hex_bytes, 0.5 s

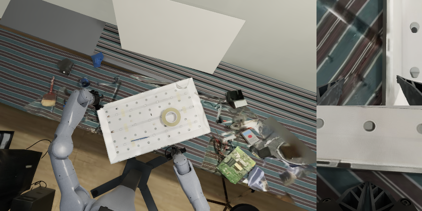R 102 1392 -110, -13 93 35, 94 0 34, 0. L -413 1367 213, 20 98 6, 34 -1 -94, 69. Camera 1415, 0 99 13, 100 0 0

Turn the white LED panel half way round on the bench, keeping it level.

8438077FC801801801FFF7E285491181B8157FAFFF
